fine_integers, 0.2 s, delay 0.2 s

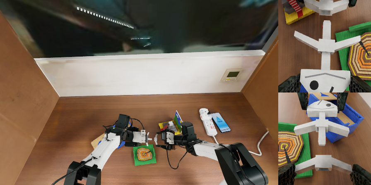R 302 -26 104, 21 90 -38, 94 -8 34, 61. L 302 91 121, 25 -54 -80, -94 7 -34, 51. Camera -49 68 882, 69 2 -72, 0 -100 -3
30161,-2620,10416,-14704,-17036,-13447,6083,30209,9137,12113,18246,-21700,9083,5139

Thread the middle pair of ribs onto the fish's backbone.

30004,-2495,10658,-14531,-17011,-13426,5012,30181,9120,12118,18253,-21701,9060,4060
